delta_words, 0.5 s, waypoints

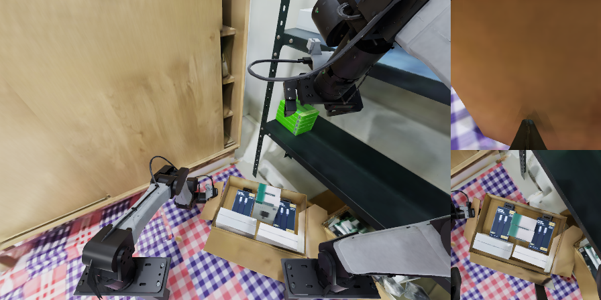R 190 234 363, 0 89 46, 100 1 0, 98. L -20 857 500, 96 25 12, 10 10 -99, 0. Camera 931, -1 70 71, 100 1 0

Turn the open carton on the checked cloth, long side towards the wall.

R right 0 tipaway 0 L right 46 up 16 near 22 cw 10 tipright 4
